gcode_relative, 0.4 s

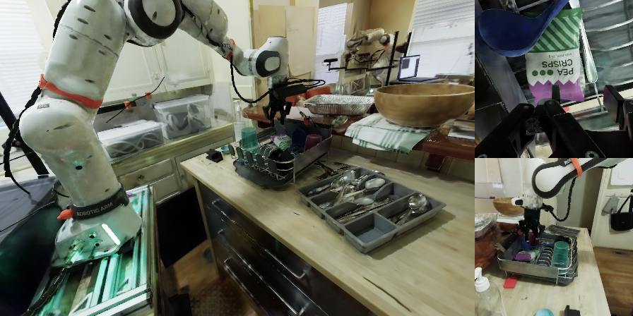R 705 188 182, 4 10 -99, -100 5 -4, 46. Camera 210 -557 443, 31 85 -43, 91 -39 -11

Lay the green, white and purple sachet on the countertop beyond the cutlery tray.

G91 G1 X3.2 Y1.9 Z-35.3 A0.2 B0.0 C3.0 S46.5
